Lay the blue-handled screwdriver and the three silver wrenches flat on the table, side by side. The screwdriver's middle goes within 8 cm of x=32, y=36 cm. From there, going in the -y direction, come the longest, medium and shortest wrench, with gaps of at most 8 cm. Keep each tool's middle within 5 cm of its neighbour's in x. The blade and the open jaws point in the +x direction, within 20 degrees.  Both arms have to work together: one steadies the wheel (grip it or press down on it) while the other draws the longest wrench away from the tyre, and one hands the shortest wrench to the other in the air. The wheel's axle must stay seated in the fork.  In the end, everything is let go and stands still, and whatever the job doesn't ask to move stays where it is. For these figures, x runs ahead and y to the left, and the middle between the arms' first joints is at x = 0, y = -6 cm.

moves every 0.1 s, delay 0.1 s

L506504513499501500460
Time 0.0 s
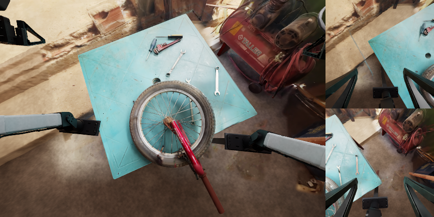C577 R618585311506588547599500488098 L381587334506589546599499489098

L513507526499502500460
L512506525499502500476
L514504527501501500493
L517501530
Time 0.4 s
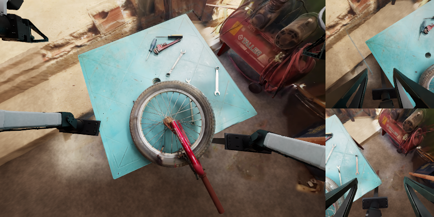C577 R618585311506588547599500488098 L384591339508591541599498486055

L522504537502501500500
L517504528
L518506527501500500500
L522504529
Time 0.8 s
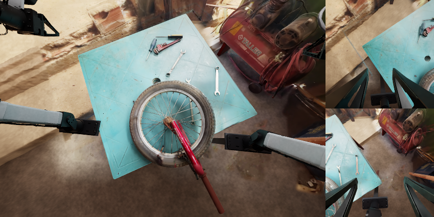C577 R618585311506588547599500488098 L390595349509591540599498483052

L527507533503501500500
L521507525
L521508523501500500500
L525507525
